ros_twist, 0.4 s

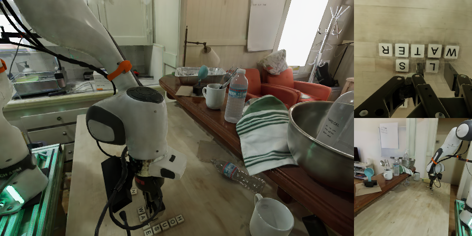R 364 -286 22, 0 -2 -100, -2 100 -2, 35. Camera 283 -593 477, 39 80 -46, 90 -43 3

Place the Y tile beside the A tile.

twist: {linear: {x: 0.003, y: 0.175, z: 0.041}, angular: {x: 0.00, y: 0.00, z: 0.80}}
gripper: {position: 0.030}
